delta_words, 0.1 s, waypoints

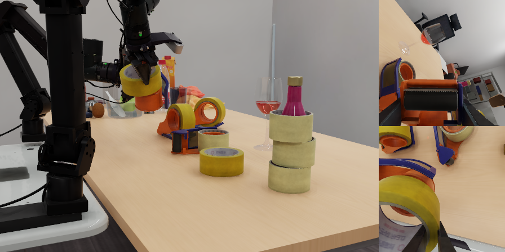R -109 79 1060, 8 90 43, 38 37 -85, 11. L -110 87 1211, 99 10 -14, 3 -90 -43, 60. Camera 288, 0 18 98, 100 0 0

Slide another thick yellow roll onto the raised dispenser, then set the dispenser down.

R right 15 down 9 away 5 cw 2 tipright 4 close 11 L left 1 up 1 tipaway 0 close 41
